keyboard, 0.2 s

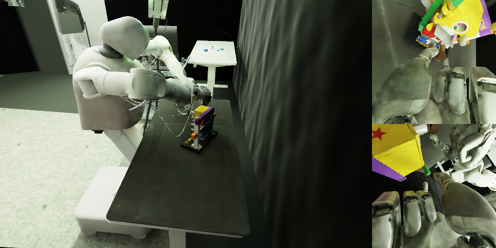R 91 566 1174, 2 78 62, -100 5 -3, 29, tips -52 -76 196, -49 -112 195, -28 -79 96, -7 -84 89, 10 -90 78. L 18 668 1185, 58 47 -66, -75 -1 -66, 23, tips -42 78 193, -41 109 193, -25 77 97, -6 79 93, 13 85 84. Camera 816, 0 53 85, 100 0 0

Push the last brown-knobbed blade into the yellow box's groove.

R> z2 L> d2 s2 x23
